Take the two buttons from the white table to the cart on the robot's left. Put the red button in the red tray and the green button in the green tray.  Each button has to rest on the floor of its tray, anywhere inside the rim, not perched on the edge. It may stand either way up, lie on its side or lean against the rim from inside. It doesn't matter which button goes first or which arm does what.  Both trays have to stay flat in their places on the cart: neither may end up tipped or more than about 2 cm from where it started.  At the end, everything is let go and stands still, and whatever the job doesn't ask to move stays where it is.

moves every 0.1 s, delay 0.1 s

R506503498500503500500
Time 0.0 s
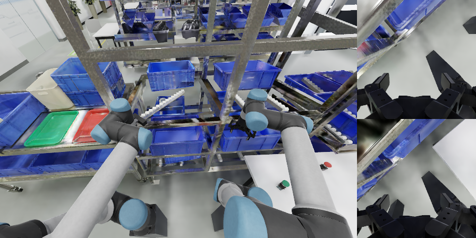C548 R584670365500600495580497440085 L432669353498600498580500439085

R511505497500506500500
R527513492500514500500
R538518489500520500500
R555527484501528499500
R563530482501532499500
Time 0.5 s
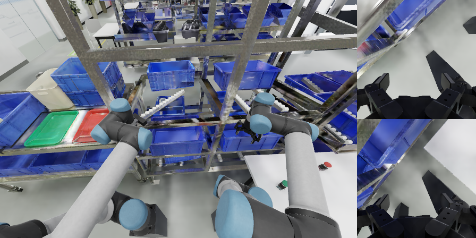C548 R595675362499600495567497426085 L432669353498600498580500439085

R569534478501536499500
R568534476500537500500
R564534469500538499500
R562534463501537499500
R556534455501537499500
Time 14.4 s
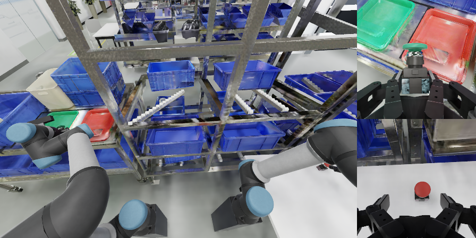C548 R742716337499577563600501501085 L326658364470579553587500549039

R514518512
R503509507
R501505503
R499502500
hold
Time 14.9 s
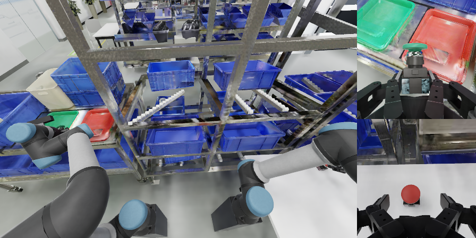C548 R747721341498577564600500503085 L325658363470579553587500549039

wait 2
R498507503 L495502503
R496513506 L489504506499500499490
R494520510 L474511513497499498490
R493523512 L462516518496499497490
R494521511500500501460 L446523526494498496490
R495517509500500501460 L438526530494498496490
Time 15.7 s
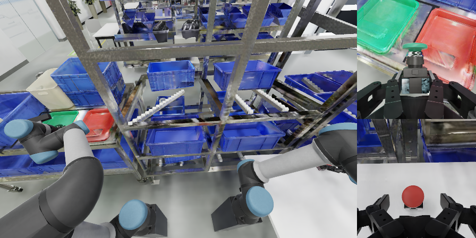C548 R746728345498577564600500503084 L315661369471581551587500549039

R497509505500500501460 L433529533493497495490
R498504503500500500460 L433529532493498495490
R499501500501500500460 L432529532492498495490
R499501500501500500460 L432530532492498495490
R499501500500500500463 L433531532492497495490
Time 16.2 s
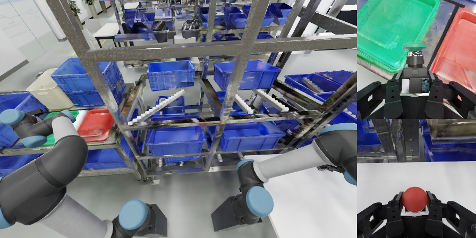C548 R745731346498576565600500503036 L283674386476589540585500553039

R499501500500500500464 L433532532493497495490
R499500500500500501466 L438541529493498495490
R499500500500500501467 L443549526492498495490
R500500500500500500467 L462556518494499497490
L476556511497499498490
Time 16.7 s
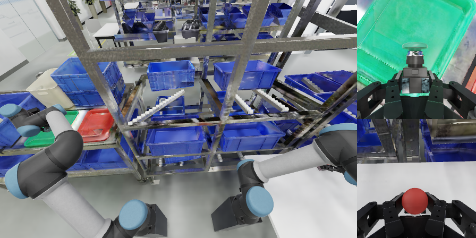C548 R745731346498576564600501503034 L258689399480593530583500555039

L492546503
L496536501
L500524499
L501522499
L501514499499500500540
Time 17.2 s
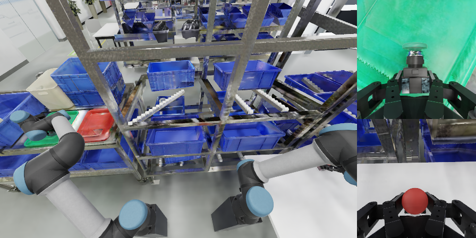C548 R745731347498576565600500503034 L254704401481594529583500556039

L501509499499500500540
L501506500499500500540
L502506500500500499537
L502505500500500499525
L502505500499500499512
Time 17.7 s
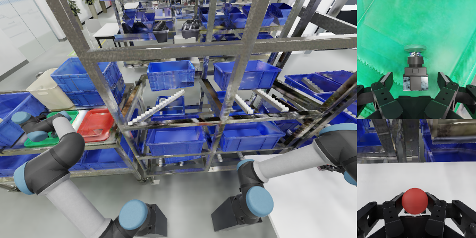C548 R745731347498576565600500503034 L253706401480594529583500556079

L502505500
L501505500
L502505500
L502505500
L502505500
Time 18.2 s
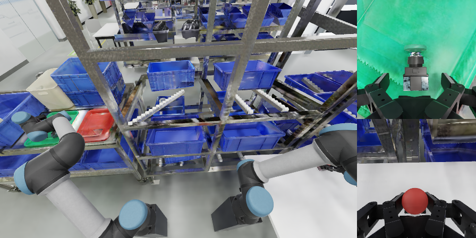C548 R745731346498576565600500503034 L253707401481594528583500556085

L501503500
L501503500
L502504500
L502504500
L502504500
L501503500
L501503500
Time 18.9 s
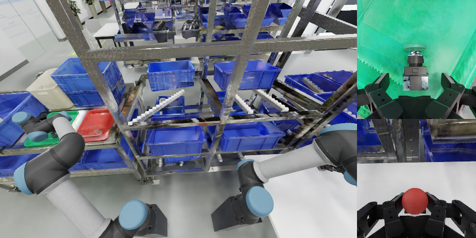C548 R745731346498576565600500503034 L254707400481594528583500556085

L501502500
L501503500
L501503500
L501502500
L501502501
hold
R497495497 L502496499
R494491495 L502490498
R484477489 L506475495
R477467486 L508463492
R459458486496506501490 L522451485502503500500
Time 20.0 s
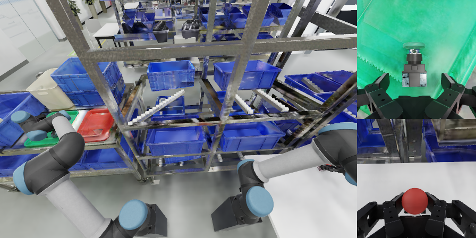C548 R741727344498576565600501503034 L255703399481594528583500556085

R447458489493511503490 L533448480503507499500
R434461495491514504490 L549453474505513498500
R432464499491513503490 L555459472506517498500
R428470504491512503490 L563471470507518498500
R427472505492512503490 L564475471507517498500
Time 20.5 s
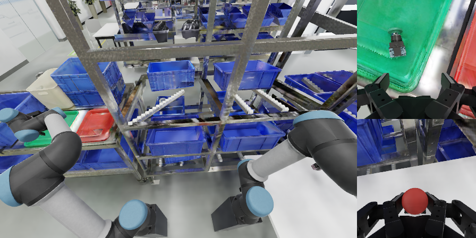C548 R712710341504584554599505484034 L276684388491593536592494538085

R427475507492513503490 L566480471506517498500
R426475508491514503490 L566481471506518498500
R426476509490515503490 L566483470507519498500
R426477508491514504490 L566484470507518498500
R426477508491515504490 L566484470507519498500
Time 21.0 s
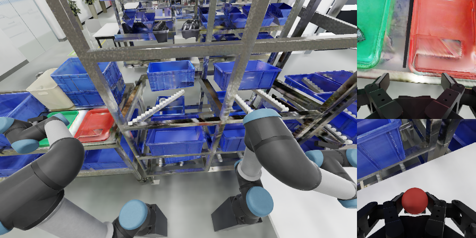C548 R678699345509591541592508463034 L306677374507589546599487510085

R425478508491514504490 L567485470507518498500
R425477509490515503490 L567485470507519497500
R425478508490515504490 L567485470507519497500
R425478508490515504490 L567485471507519498500
R424478507491515504490 L567486471507518498500
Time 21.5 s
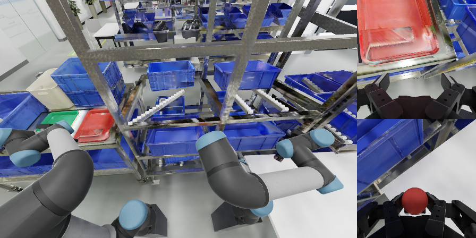C548 R648691349510596525582507443034 L333672362524584549597483482085

R425478506491514503490 L568486472506518498500
R425478504491515503490 L569485474506519497500
R425480502491515504490 L570485478507519498500
R424480501491515504490 L571485480507519497500
R423481499494513504490 L572485484507519498500
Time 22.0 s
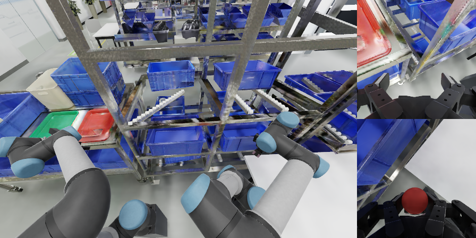C548 R614682352507599509566502425034 L364666350542577548587482454085

R423482498497512504490 L572485485507520497500
R423484496499512505490 L573485489507520497500
R423484495498512505490 L573485491507520497500
R422485493498512505490 L574485495506518498500
R423487492498512504490 L573486496506517498500
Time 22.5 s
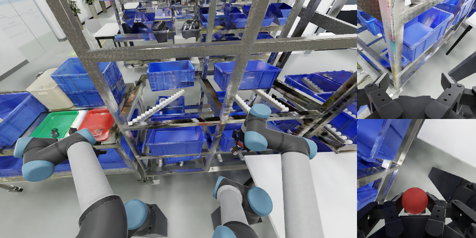C548 R579675351501600502550501414034 L396660343559570540568484428085

R422488492498513505490 L573487498506517497500
R423488492498512505490 L573489498506518497500
R422487491498512505490 L574491499507519497500
R422487491499512505490 L574493499507520497500
R422487491498512505490 L574496500507520497500
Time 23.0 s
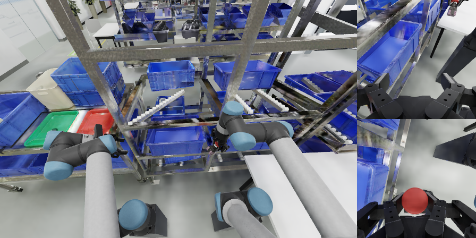C548 R545671348494600499533502406034 L429655342572564527544489411085

R422487491498512505490 L574498501507520497500
R423487491498512505490 L574503502507520497500
R423487491499512505490 L573506503507519497500
R433489492499510505490 L571514503505515498500
R442490493499509504490 L569519503504511498500
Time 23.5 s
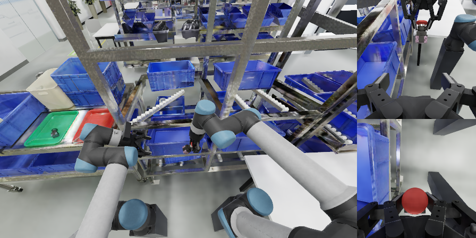C548 R507665345485599499513501401034 L466656342581558509512498401085

R461493495499506503490 L559524503502506499500
R472494496499504502490 L550525503
R488496498 L534521502500500500487
R494497499 L525516502500500500487
R499498500 L515511501500500500488
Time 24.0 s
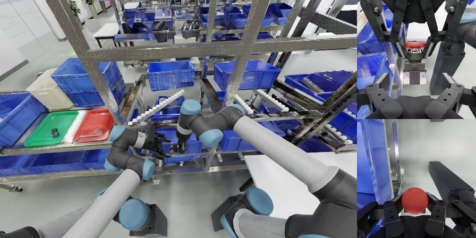C548 R496664344483598498507499400034 L486665343582557506507500400078

R499498500 L512509501
R499498499 L506505500
R499498499 L503502500
hold
hold
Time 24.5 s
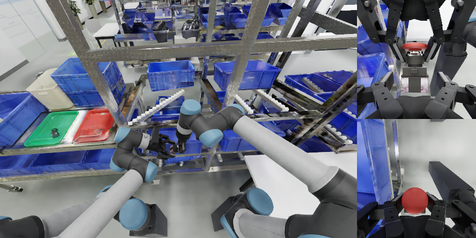C548 R496663344483598498507500400034 L489668343582557506507500400072

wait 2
L499500500500500500472
L499500499500500500472
L500500499500500500470
L500499500500500500486
L500499500500500500494
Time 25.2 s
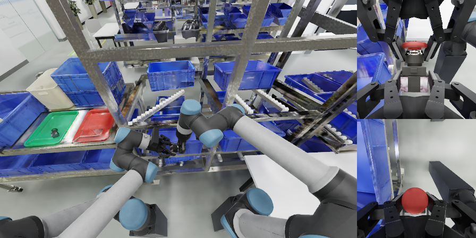C548 R496663344482598498507500400034 L489668343582558506507500400042

hold
L501500500500500500460
L501500500500500500461
L500500500500500500461
L500499500500500500461
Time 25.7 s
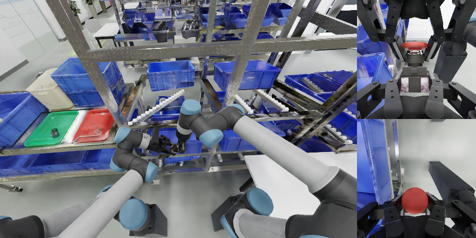C548 R496663344483598498507500400034 L489668343582558506507500400039

hold
hold
R500499500500500500540
R500499500500500500540
R500498500500500500540
R500498500500500500540
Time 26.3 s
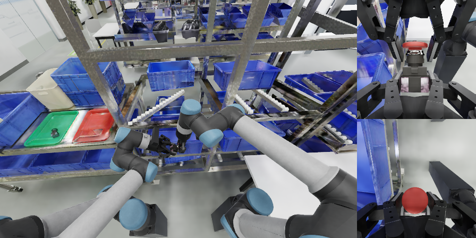C548 R496663344482598498507500400048 L489668343581558506507500400039

R505495501500500500531 L495496499
R510492501500500500520 L490493499
R523482502500500500508 L476484498
R533474503 L465479498
R540468504 L446476497499493501490
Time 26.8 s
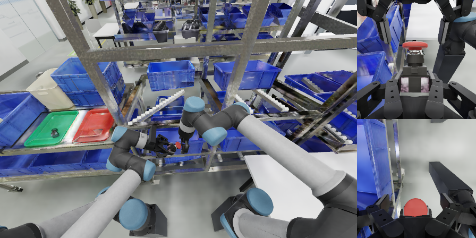C548 R502657344482598499507500400085 L482664343581558505507499400039

R540469504 L435480497496486502490
R530477503 L425485497495482504490
R521484502 L424489497495483504490
R509494501 L423493497495484504490
R505498500 L423495497495484503490
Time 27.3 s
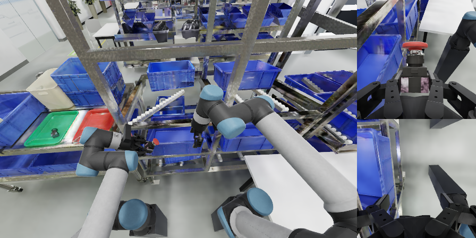C548 R514647345482598499507500400085 L454659342576563518528494404039

L422497498495483504490
L422497498495482504490
L422499499494481505490
L422500500494481504490
L422502503493480505490
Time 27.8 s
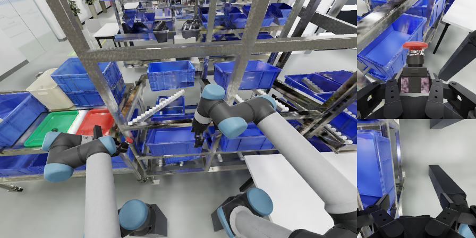C548 R515647345482598499507500400085 L419658342565569531553488416039

L422503506493480504490
L423506510493480505490
L423507513494480505490
L424510517494480505490
L424511520494480505490
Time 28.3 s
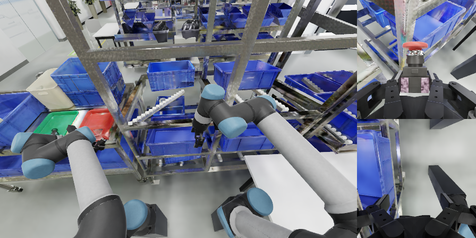C548 R515647345482598499507500400085 L381661347546578542579486441039

L426514524493480504490
L427515527493479505490
L431518533493479505490
L434520537493479505490
L439522543493479505490
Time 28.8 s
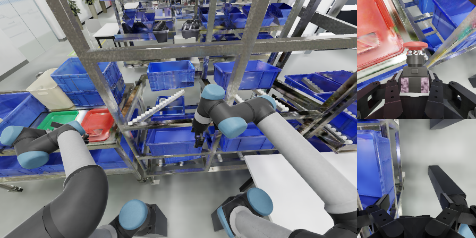C548 R515647345482598499507500400085 L349668361525586544595488471039

L442523547494479505490
L448525553494480505490
L452526556494480504490
L459527559493481504490
L463528560494481505490
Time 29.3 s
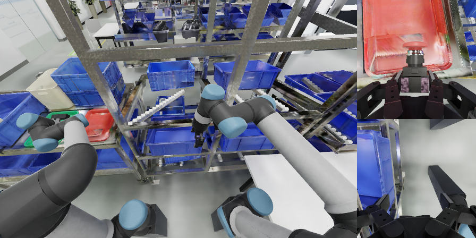C548 R515647345482598499507500400085 L327680385505592540600493503039

L471525555494484504490
L476521547496486503490
L484514532497490502490
L489510522498493502490
L495505510499497501490
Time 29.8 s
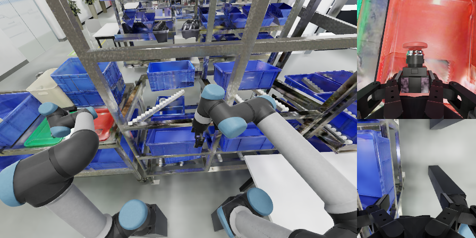C548 R515647345482598499507500400085 L318688404492594533597499523039

L497502505
hold
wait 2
L499508500
L499514500
L499529500
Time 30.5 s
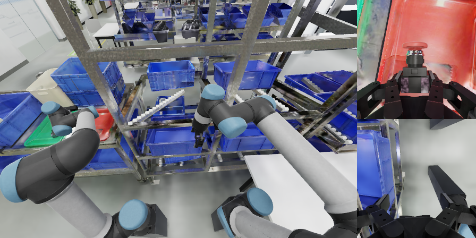C548 R515647345482598499507500400085 L317690405492594533597500524039

L499540499
L500540499
L500532499
L500522499
L500519499
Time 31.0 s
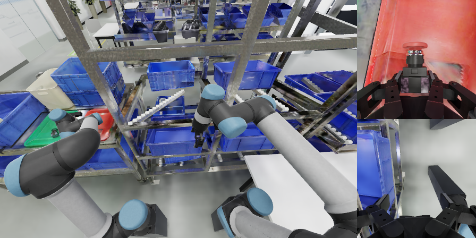C548 R515647345482598499507500400085 L317704405492594533597500524039

L500511499500500500540
L500506499500500500540
L500502499500500500540
L500502499500500500537
L500502499500500500525
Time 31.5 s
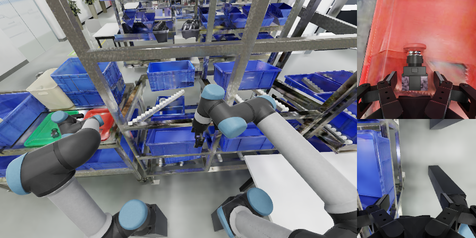C548 R515647345482598499507500400085 L317707405492594533597500524067

L500501499499500500512
hold
hold
hold
hold
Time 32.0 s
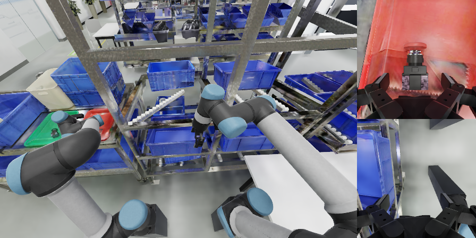C548 R515647345482598499507500400085 L317707405492594533597500524085

L500496500
L500490500
L501475497
L502462495
L504447486
L505440480
L505443477
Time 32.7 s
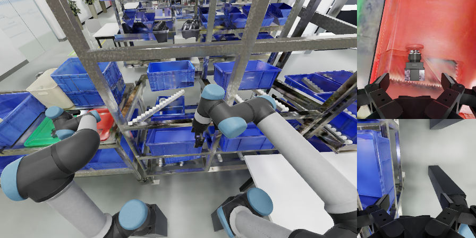C548 R515647345482598499507500400085 L318692401492594532597500524085

L505451479
L503466485
L502475489
L500486495
L500491497
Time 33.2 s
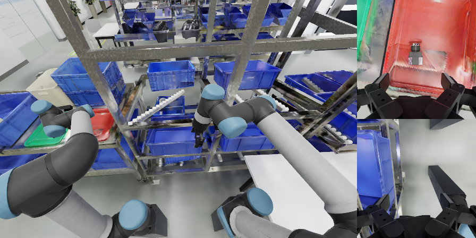C548 R515647345482598499507500400085 L319679395492594532597500524085

L500495500
L500495500
L500495500
L500495499
L500495499
L500497500
L500498500
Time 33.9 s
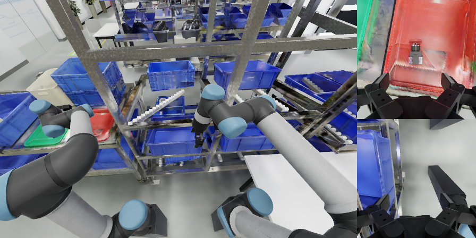C548 R515647345482598499507500400085 L319677394492594532597500524085

L500498500
L500498500
L500498500
hold
hold
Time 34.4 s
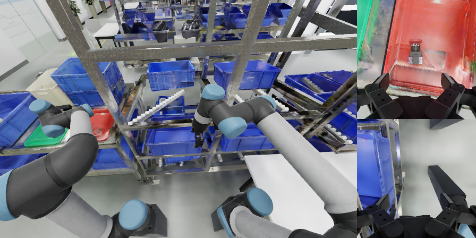C548 R515647345482598499507500400085 L320677394492594532597500524085

hold
hold
hold
hold
hold
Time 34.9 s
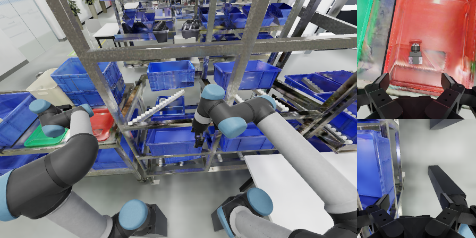C548 R515647345482598499507500400085 L320677394492594533597500524085

hold
hold
hold
hold
hold
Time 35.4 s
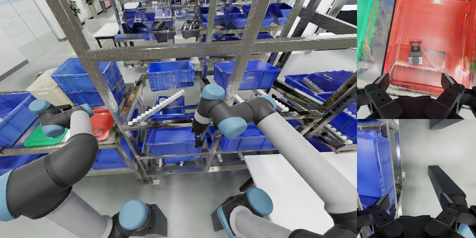C548 R515647345482598499507500400085 L320677394492594533597500524085

done
